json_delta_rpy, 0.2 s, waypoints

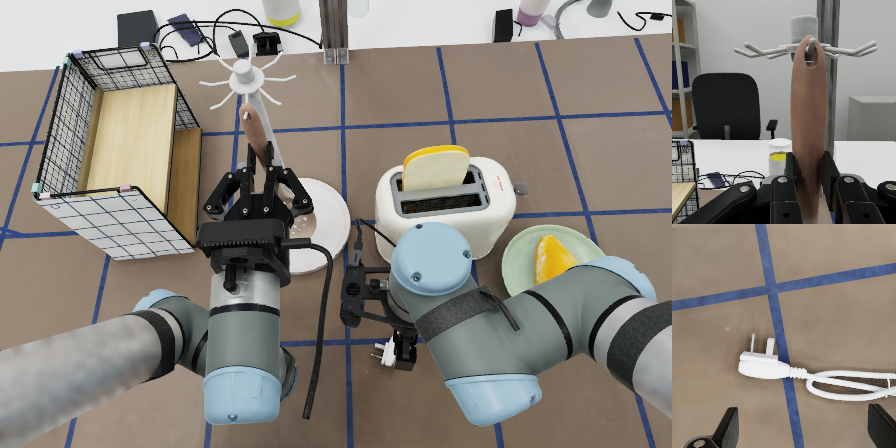R 323 -93 86, 0 0 -100, 99 -16 0, 87. L 498 95 335, 100 2 4, 2 -100 1, 21. Camera 173 -21 803, 42 4 -90, -2 -100 -6

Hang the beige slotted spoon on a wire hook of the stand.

{"right": {"position": {"x": -0.2, "y": -0.2, "z": -0.1}, "rotation": {"roll": 0.0, "pitch": 0.1, "yaw": 0.1}, "grip": 1.00}, "left": {"position": {"x": 0.2, "y": 0.1, "z": -0.1}, "grip": 0.69}}
